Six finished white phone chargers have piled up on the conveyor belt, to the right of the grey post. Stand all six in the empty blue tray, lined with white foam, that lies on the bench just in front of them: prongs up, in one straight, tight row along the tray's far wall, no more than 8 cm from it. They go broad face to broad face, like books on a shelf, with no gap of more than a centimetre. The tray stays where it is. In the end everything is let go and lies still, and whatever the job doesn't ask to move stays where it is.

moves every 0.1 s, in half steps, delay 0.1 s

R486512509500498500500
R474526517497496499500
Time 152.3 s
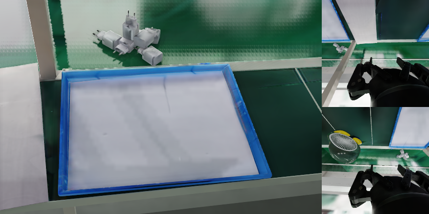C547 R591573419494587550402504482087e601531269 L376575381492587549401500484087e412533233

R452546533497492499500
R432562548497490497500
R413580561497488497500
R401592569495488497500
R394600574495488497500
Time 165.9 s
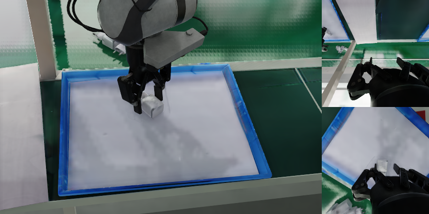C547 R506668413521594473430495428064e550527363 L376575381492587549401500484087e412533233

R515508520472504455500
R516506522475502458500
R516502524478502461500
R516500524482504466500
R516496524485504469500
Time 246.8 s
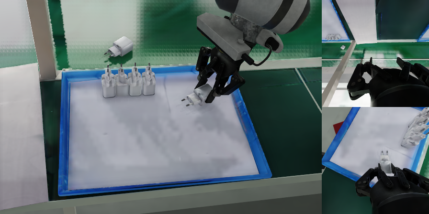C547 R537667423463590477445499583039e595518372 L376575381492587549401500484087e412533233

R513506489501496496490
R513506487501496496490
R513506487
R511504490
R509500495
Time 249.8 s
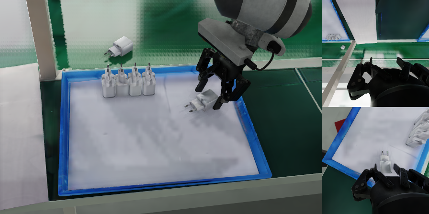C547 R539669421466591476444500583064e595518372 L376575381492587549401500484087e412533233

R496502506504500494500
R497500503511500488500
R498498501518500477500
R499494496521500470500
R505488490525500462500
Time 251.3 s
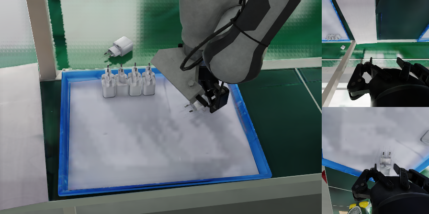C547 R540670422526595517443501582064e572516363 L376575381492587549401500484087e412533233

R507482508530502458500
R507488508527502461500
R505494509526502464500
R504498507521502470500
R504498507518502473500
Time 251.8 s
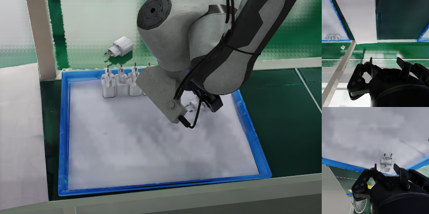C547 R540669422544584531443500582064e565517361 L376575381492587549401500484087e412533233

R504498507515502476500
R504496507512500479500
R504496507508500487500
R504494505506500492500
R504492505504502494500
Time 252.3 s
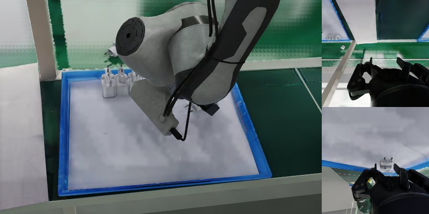C547 R540670422552577536443500582064e560520362 L376575381492587549401500484087e412533233

R506490504
R505490503
R502492499
R501494497499500498460
R501496497499500498460
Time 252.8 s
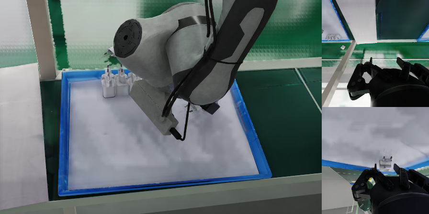C547 R541669423554576537443500582061e560521362 L376575381492587549401500484087e412533233

R501496497500500500460
R501498497498500501460
R501498497498500501460
R501498497498500501461
R499498498498500501461
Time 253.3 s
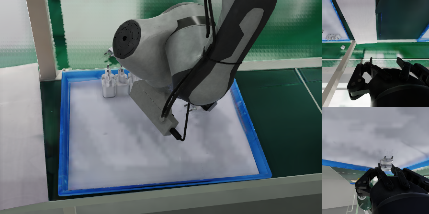C547 R541669423554575537443500582039e560520362 L376575381492587549401500484087e412533233

R499498498498500501461
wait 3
R499478498
R499458498
R489450506493500511490
R482448510487502519490
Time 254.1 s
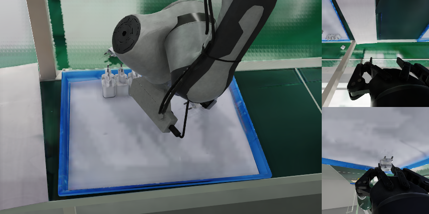C547 R539666424553577536444500583039e562519361 L376575381492587549401500484087e412533233

R474462517481504532490
R470478523478506541490
R470492525475506544490
R470502523475504544490
R472506518477504539490
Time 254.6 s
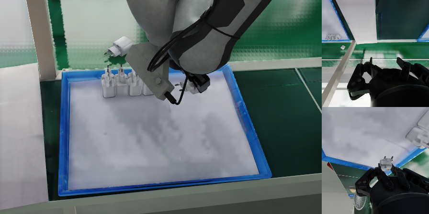C547 R532661429533592521448500585039e569515359 L376575381492587549401500484087e412533233

R471508514480502536490
R470506510482502535490
R469506508482502535490
R473506509482502535490
R475508508484504535490
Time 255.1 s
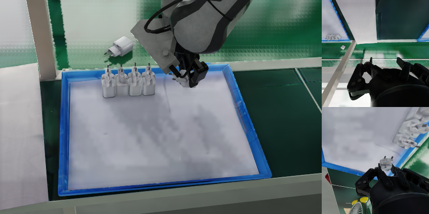C547 R527661431514599509450499587039e573515361 L376575381492587549401500484087e412533233

R477508508484504535490
R477512508484504535490
R479512505486504534490
R479514507486504534490
R480514504486506534490
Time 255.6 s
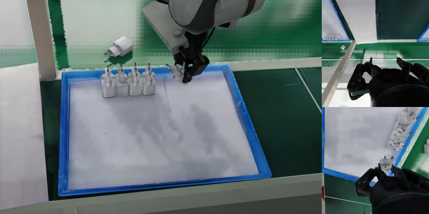C547 R524660433492600499453497588039e577515364 L376575381492587549401500484087e412533233

R480514504487508536490
R481512506489508535490
R479510507489510535490
R479508505487512538490
R477506506487516542490
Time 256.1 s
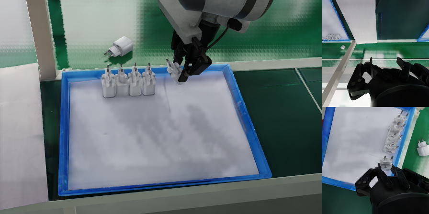C547 R521659433469595492459494591039e583516368 L376575381492587549401500484087e412533233

R477502506484518546490
R477500506482522548490
R475500502480522549490
R473496501479522549490
R468498500478520547490
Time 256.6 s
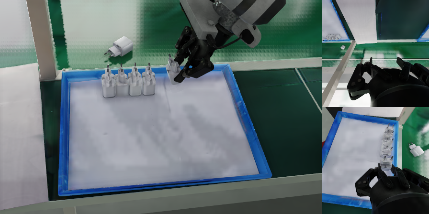C547 R519659433443582490474493596039e591519373 L376575381492587549401500484087e412533233

R467498503479518545490
R463510502482514535490
R461522503484512528490
R458532501488508521490
R458536501492504515490
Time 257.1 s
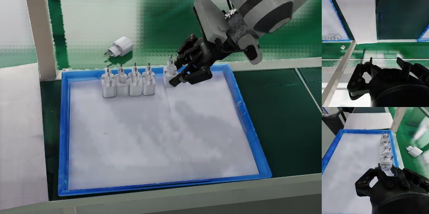C547 R516662432429569489483498599039e598524380 L376575381492587549401500484087e412533233

R468526506495504510490
R476516510498504507490
R483506512497504505490
R485500511
R487500511
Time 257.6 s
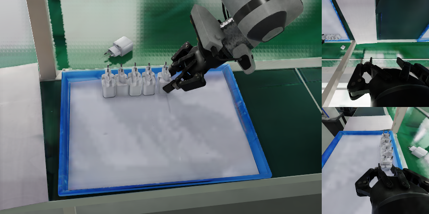C547 R513665431426567488483499599039e600529385 L376575381492587549401500484087e412533233

R488500508
R489502506
R495502504
hold
hold
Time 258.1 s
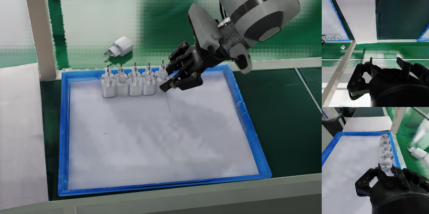C547 R512666432425566488484499599039e601530386 L376575381492587549401500484087e412533233

hold
hold
hold
hold
hold
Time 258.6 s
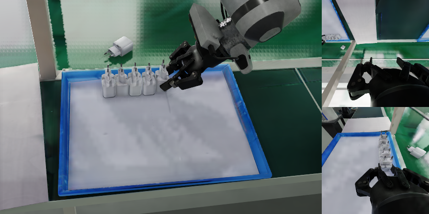C547 R512666433425565489485500599039e602531386 L376575381492587549401500484087e412533233

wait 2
R498502501
R496506501
R496508501
R496508501
R496508501
R496508501
R496508501
R496508501
R496506501502498499526
R498504501501498497526
R500502500502498499526
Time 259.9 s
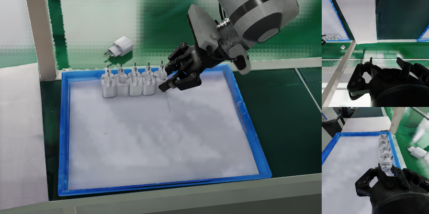C547 R511666433425565488484500599050e601531387 L376575381492587549401500484087e412533233

R502502499500500500519
R504502501500500500510
R504502501
hold
hold
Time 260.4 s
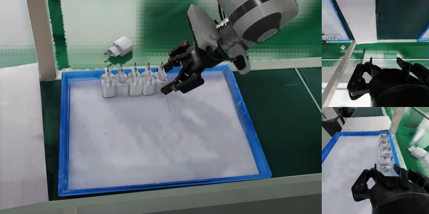C547 R511667433426566489485500599065e601531386 L376575381492587549401500484087e412533233

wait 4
R503496495
R505496490
R516486490
R525476492
R539462496
R551450495
R561440494
R566436490
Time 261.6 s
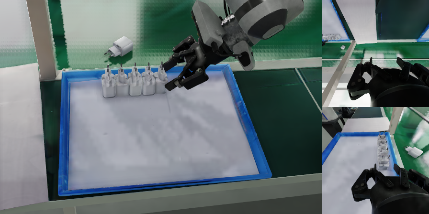C547 R516662435424565489485498599065e601527382 L376575381492587549401500484087e412533233

R555432494500496487500
R543432496503494478500
R514434504507492464500
R492438507512488454500
R475446508516486448500
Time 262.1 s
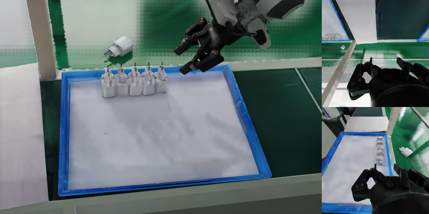C547 R520652438433574488479497598065e597520374 L376575381492587549401500484087e412533233

R466452518521488444500
R467462522525490447500
R472470524524492452500
R479480524522492459500
R482486523520494464500
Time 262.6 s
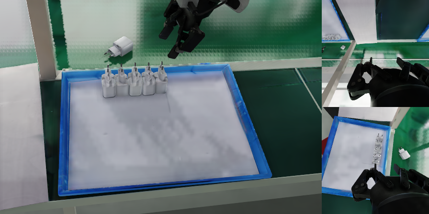C547 R512646442462592495467492594065e585515366 L376575381492587549401500484087e412533233

R484492522519494468500
R482496523520494470500
R478500522520494470500
R474504523518492473500
R468512525518490473500
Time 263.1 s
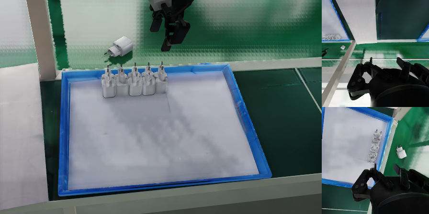C547 R507644446484598507457487590065e577516366 L376575381492587549401500484087e412533233

R465520529518490471500
R463530534517488469500
R460536537516486467500
R456544544516484465495
R454550551515482463495
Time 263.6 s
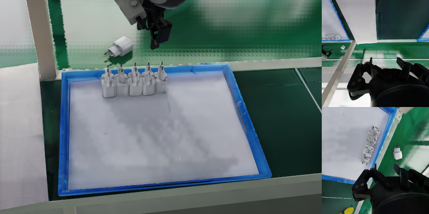C547 R501648450501598518446485583064e569521369 L376575381492587549401500484087e412533233

R451558561514480461494
R449562568514478461500
R450562572513478462500
R453560573511480465500
R460554570507484470500
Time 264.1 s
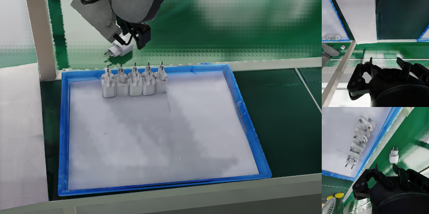C547 R493657460521593529431492572058e557532376 L376575381492587549401500484087e412533233

R465548566504486475500
R474540561502488480500
R481532557501490485500
R487524549499492490500
R492520540497494492500
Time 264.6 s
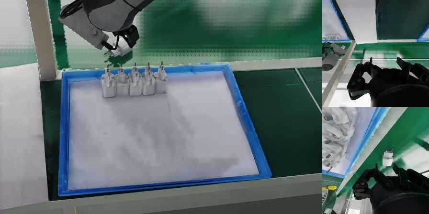C547 R488664470529589534426498568058e548544381 L376575381492587549401500484087e412533233

R497514528498496494500
R499510517
R501506508
R501504504
R503504501
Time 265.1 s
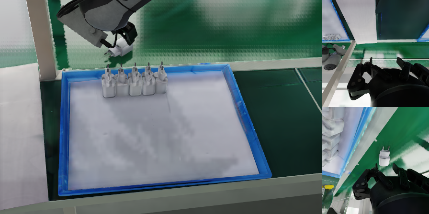C547 R487665473530589535426499567058e547548383 L376575381492587549401500484087e412533233

R503504501
R502504499
hold
hold
hold
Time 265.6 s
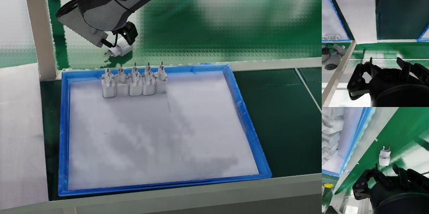C547 R487665474531589534425500566058e546549383 L376575381492587549401500484087e412533233

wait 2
R502510499498498501500
R503520501498496501500
R505528503
R504534507
R504532511
R503530514
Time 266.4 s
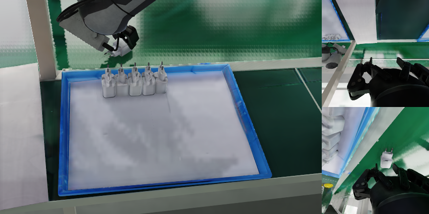C547 R489670473532589533425503566058e546550384 L376575381492587549401500484087e412533233

R499524515502498506500
R499518515502498506500
R496512512502498506500
R492506509502498506500
R488504502502498506500
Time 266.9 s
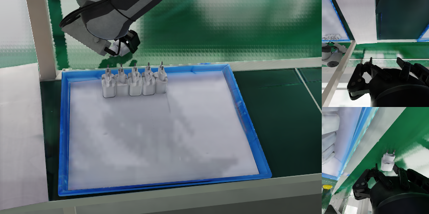C547 R489672473532589533425503566058e545552385 L376575381492587549401500484087e412533233

R484504497502498506500
R480504492502498506500
R477504487
R480504490
R485504492
R491504497
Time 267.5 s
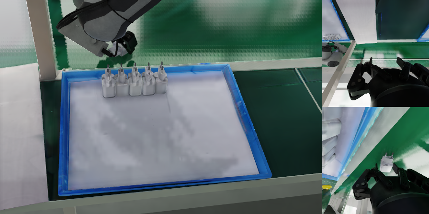C547 R487672472531589533424503565058e545552384 L376575381492587549401500484087e412533233

R493504498
R493504498
R493504498
R495504497501502504460
R497504499501502504460
R499502498501500502460
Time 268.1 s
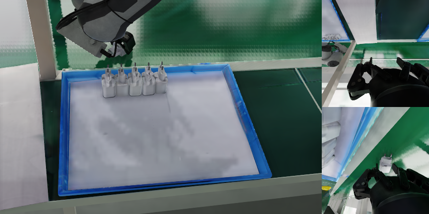C547 R486672472530589534424501565045e545552384 L376575381492587549401500484087e412533233

R501502497501500502460
R501500497500500500461
R501500497500500500461
R503500497500500500461
R503500497
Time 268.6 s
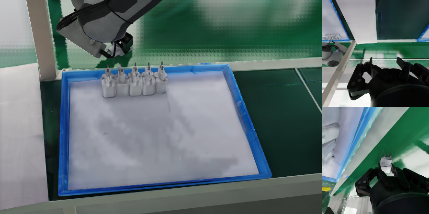C547 R486673472530589534424500565039e545552384 L376575381492587549401500484087e412533233

R503500497
R503500497
R503500497
R503500497
R503500497
R503500497
R503500497
R504502499
R502502499
hold
R505486496
R508472493499500503490
R513464487497502503490
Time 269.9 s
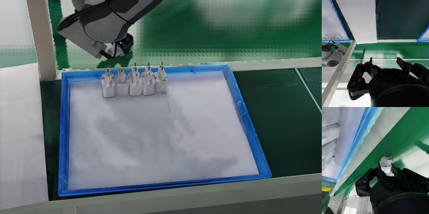C547 R487672471530589533424501565039e546550384 L376575381492587549401500484087e412533233

R514458485498502507490
R515454482497502509490
R516456480497502509490
R522454472494504513490
R527452466492506515490
